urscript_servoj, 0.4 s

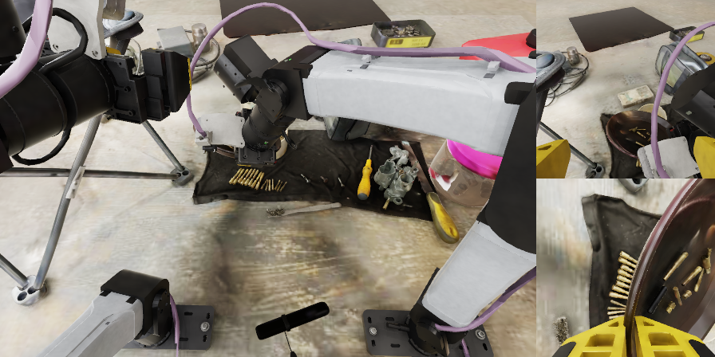R joints 49 97 80 -44 1 -48, 275 85 152, 32 35 -88, 93 5 36, 4. L joints -11 37 68 -50 3 1, 207 181 380, 92 -23 -32, -25 -97 0, 79. Camera -106 25 567, 61 3 -79, 3 -100 -1
servoj([0.8618, 1.6953, 1.3877, -0.7690, 0.0113, -0.8324]) # right
rq_move(244) # right
servoj([-0.1999, 0.6392, 1.1916, -0.8725, 0.0440, 0.0176]) # left
rq_move(41) # left

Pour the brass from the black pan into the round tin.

servoj([0.7338, 1.6758, 1.4482, -0.7733, -0.2599, -0.8084]) # right
rq_move(255) # right
rq_move(38) # left
